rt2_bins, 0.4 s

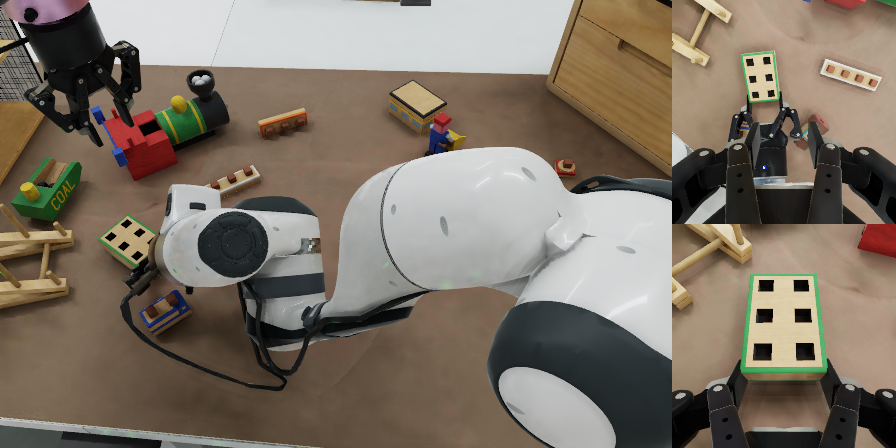R 426 353 26, 37 61 -71, 85 -52 0, 64. L 480 355 251, 0 0 -100, 80 -60 -1, 45. Camera -7 -2 703, 61 9 -79, 9 -100 -4

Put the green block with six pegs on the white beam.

0 127 127 161 129 130 127 185 128 128 128 128 128 128 123
